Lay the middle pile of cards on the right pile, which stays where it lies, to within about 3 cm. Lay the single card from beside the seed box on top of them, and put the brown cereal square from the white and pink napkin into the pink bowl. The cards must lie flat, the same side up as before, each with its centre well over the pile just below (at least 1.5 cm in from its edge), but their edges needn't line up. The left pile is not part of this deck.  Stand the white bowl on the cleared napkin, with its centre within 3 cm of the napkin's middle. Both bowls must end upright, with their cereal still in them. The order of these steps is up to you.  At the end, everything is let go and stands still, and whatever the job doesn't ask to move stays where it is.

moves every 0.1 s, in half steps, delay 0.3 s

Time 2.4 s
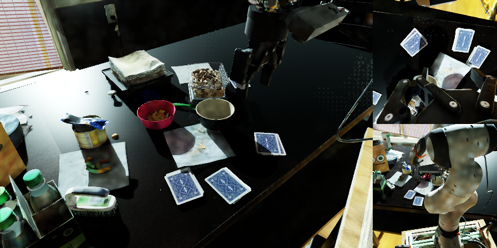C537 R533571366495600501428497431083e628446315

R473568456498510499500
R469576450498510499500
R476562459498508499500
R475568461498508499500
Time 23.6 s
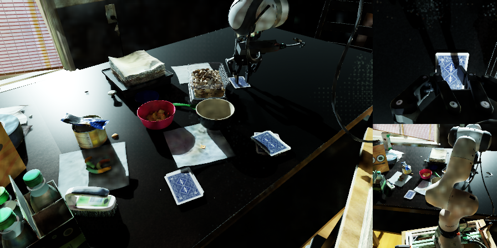C537 R551620471500600499401500483036e590481387

R493516512
R496512509
R500508504
R502508501
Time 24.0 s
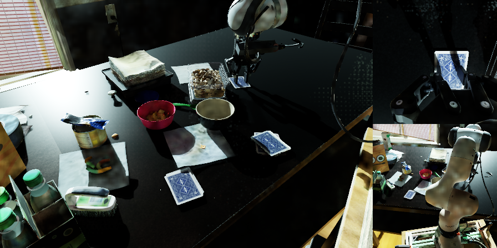C537 R550621472500600500401500484036e590482388

R505508498
R506508496
R506508496
R506508496
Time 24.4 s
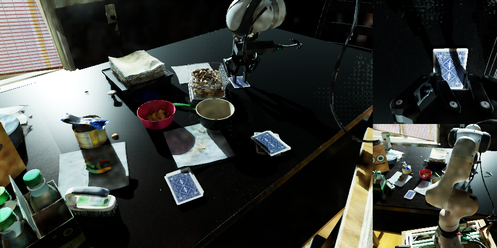C537 R549621474500600500401500484036e589483388

R506508496
R506508496
R506508496
R506508496
R512506497
R520506498
R529506499
R537506500
R541506500
R541506500
R536506496
R533506494
R527506492
R525506491
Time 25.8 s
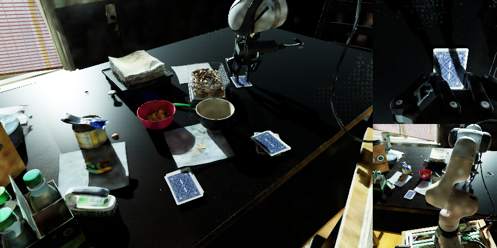C537 R552621475500600501401500486036e590483389

R524492490498494499500
R524480490498494499500
R524480490498494499500
R522480490498494499500
R520480489497494501500
R518480488497494501500
